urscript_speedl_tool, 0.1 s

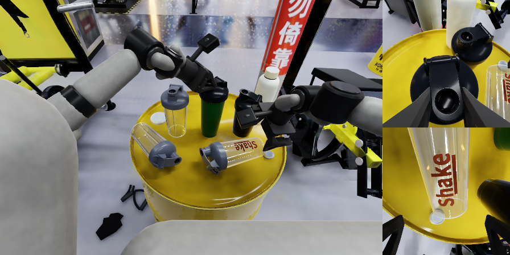R 209 418 379, -16 97 16, -18 -19 96, 89. L 59 319 505, 68 62 39, 50 0 -87, 33. Base. Camera 545, 0 71 70, 100 -1 0

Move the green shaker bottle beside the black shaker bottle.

speedl(in_tool([0.009, 0.055, 0.006, -0.20, -0.26, -0.20]), a=5) # right
rq_move(0) # right
speedl(in_tool([-0.006, 0.003, 0.004, 0.00, 0.00, 0.00]), a=5) # left
rq_move(255) # left
set_base([0.000, 0.000, 0.00])
